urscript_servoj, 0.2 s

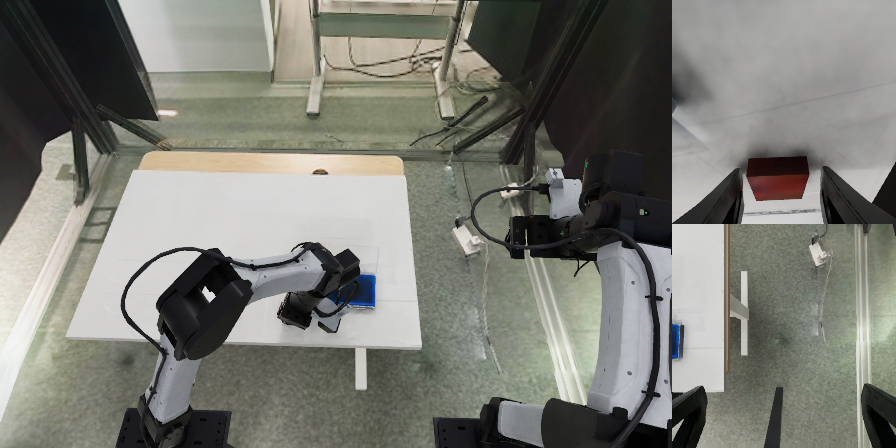R joints -12 77 97 -84 -6 -11, 274 -349 305, 45 1 -90, 1 -100 -1, 98. L joints -48 119 79 -63 -17 55, 254 101 16, 9 36 -93, -97 26 1, 49. Camera -109 -2 903, 57 1 -82, 3 -100 1
servoj([-0.2097, 1.3492, 1.6954, -1.4671, -0.1037, -0.1895]) # right
rq_move(0) # right
servoj([-0.8428, 2.0818, 1.3874, -1.0974, -0.3052, 0.9607]) # left
rq_move(128) # left

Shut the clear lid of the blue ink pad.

servoj([-0.8380, 2.0670, 1.3813, -1.0915, -0.2974, 0.9614]) # left
rq_move(124) # left
